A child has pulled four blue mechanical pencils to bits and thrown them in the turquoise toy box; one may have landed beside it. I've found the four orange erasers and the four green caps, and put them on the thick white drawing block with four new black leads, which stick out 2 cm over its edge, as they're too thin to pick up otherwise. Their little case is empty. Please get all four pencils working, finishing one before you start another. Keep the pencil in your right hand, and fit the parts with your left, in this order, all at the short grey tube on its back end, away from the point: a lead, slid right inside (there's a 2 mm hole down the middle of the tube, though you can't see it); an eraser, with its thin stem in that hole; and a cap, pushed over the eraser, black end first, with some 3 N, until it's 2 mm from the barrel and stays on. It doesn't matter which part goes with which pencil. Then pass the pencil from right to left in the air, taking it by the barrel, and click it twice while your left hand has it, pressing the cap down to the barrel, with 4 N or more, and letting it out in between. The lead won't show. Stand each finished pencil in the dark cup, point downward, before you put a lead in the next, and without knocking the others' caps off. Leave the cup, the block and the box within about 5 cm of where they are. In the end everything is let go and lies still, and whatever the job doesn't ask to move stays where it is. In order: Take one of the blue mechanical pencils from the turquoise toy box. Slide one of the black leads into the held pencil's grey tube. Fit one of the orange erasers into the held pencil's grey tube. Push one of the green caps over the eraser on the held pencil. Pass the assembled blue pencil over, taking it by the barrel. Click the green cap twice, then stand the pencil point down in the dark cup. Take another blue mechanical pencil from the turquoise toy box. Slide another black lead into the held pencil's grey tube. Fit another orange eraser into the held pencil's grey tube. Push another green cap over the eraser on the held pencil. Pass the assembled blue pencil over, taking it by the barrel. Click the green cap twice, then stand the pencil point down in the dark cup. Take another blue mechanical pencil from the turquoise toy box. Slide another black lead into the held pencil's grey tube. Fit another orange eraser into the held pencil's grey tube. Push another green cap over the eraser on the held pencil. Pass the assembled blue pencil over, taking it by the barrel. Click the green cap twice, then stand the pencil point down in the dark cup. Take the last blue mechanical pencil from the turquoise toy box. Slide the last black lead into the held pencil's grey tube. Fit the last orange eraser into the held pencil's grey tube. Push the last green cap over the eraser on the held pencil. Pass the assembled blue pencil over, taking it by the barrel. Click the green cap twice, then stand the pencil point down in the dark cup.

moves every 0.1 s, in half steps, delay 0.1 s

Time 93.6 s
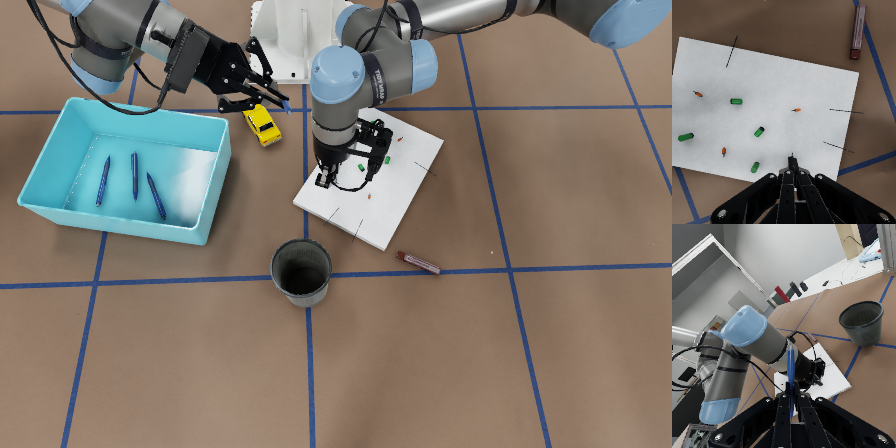C566 R486649373585550484451565443009 L506699365499600500469500405004

L494426490502456524497
L493424488503450529497
L492424486502446531497
L491424484503444533497
L489424485503442533497
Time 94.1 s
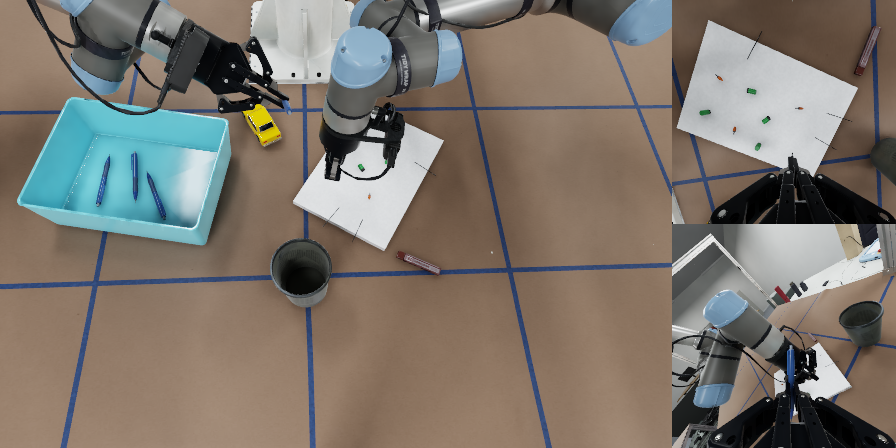C566 R486649373585550484451565443009 L505689364487599500490499400004

L488424484503442533497
L488422484503442533497
L487422482503442533497
L487420482503442533497
L487420482503440533497
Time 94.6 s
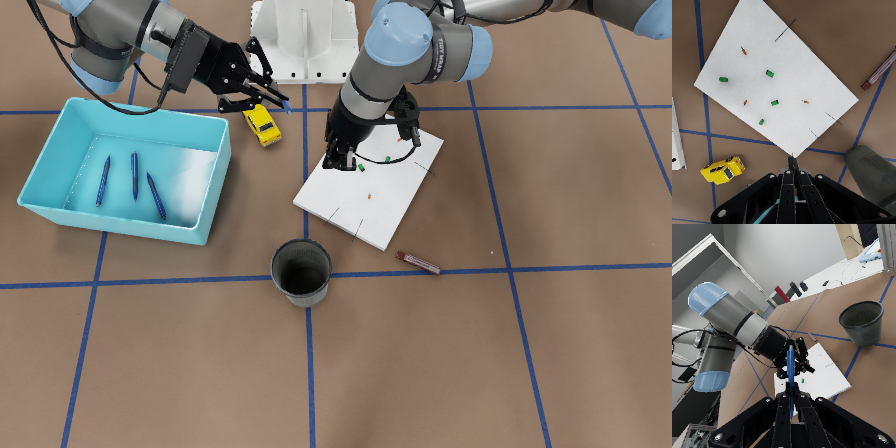C566 R486649373585550484451565443009 L503677361471596495521501402004

L487420482503440533497
L486420480503440533497
L484420481503442533497
L484420481503442533497
L483422482503442533497
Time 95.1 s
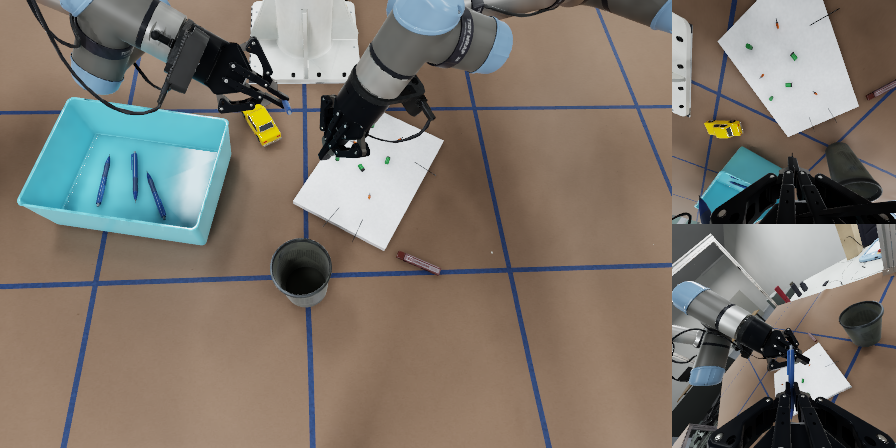C566 R486649373585550484451565443009 L501666359459590485549508413004

L483422482501442534497
L482424485501442534497
L480428486503442533497
L480428489503442533497
L480432489503442533497
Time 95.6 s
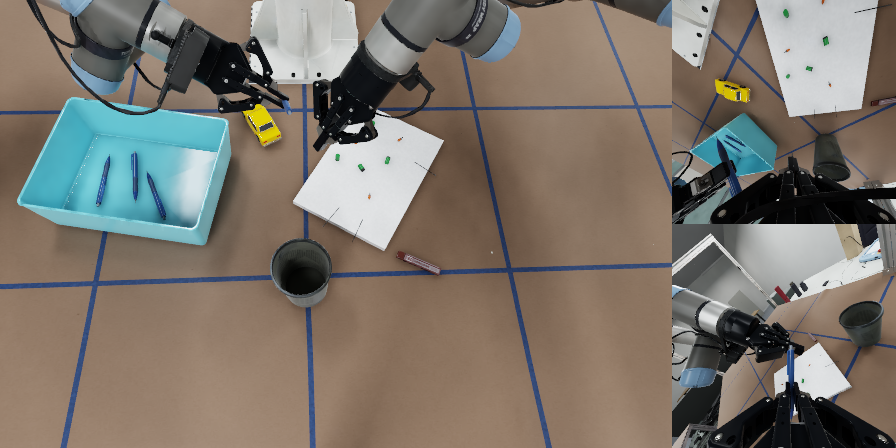C566 R486649373585550484451565443009 L499654356451582472571519432004

L478434490503442533497
L479436491503440533497
L477440492504440535497
L476442495502440536497
L475446496502442536497
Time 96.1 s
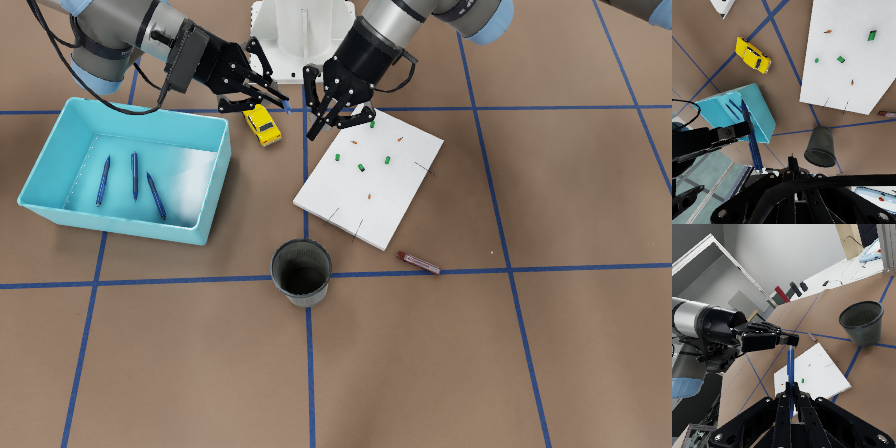C566 R486649373585550484451565443009 L496645354448574457584533457004

L467444498502446531497
L457440502501450530497
L464452502501464522497
L472466504501476513497
L483480503501486509497
